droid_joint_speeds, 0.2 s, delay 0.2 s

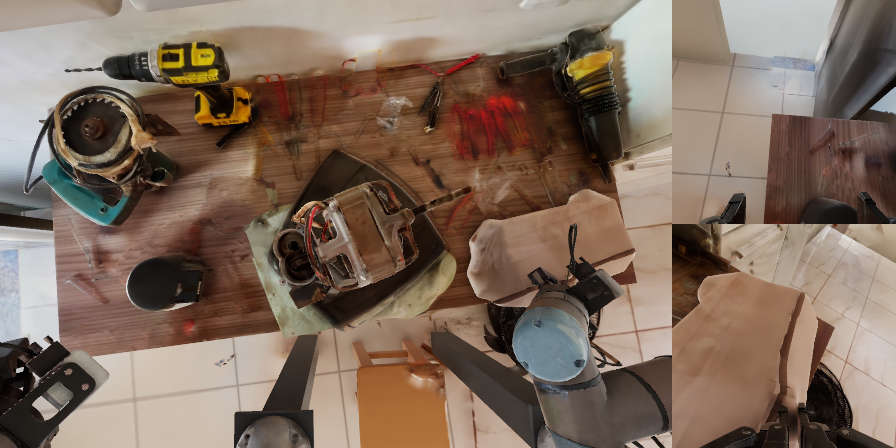R joints 103 -95 144 -138 -128 246, 316 -263 84, 12 -60 -79, -81 -52 27, 9. L joints 84 -130 122 -82 -64 75, 240 530 311, 5 42 -90, 98 14 12, 87. Camera 389 170 745, 10 -1 -99, -3 -100 0

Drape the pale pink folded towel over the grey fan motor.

[0.03, -0.01, -0.01, 0.03, -0.03, 0.03, 1.00, 0.00, 0.00, 0.00, 0.00, 0.00, 0.00, 0.00]
